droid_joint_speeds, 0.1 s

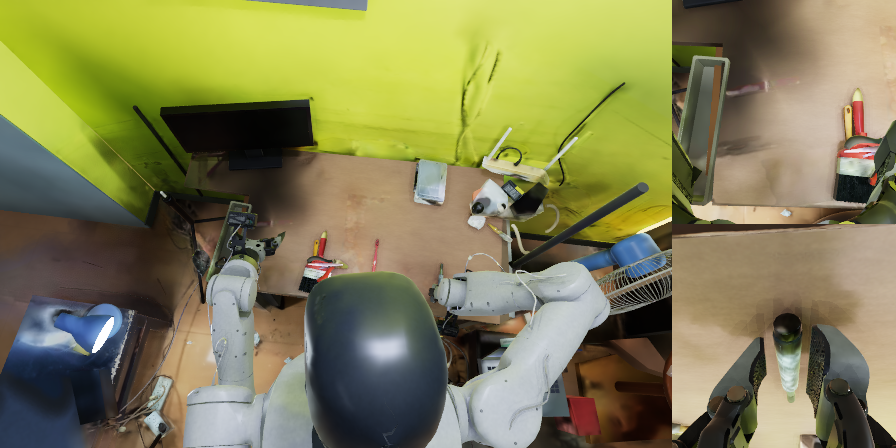R joints 7 -43 -62 -103 -121 -32 9, 300 -309 18, 16 -4 -99, 22 97 -1, 28. L joints 89 -85 -92 -126 78 -7 -63, 458 233 284, 81 -14 -57, -16 -99 2, 121. Camera 79 26 1359, 34 0 -94, -4 -100 -1

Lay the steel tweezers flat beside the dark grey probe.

[0.01, 0.01, -0.02, -0.01, -0.01, 0.01, -0.01, 0.76, 0.00, 0.00, 0.00, 0.00, 0.00, 0.00, 0.00, 0.00]
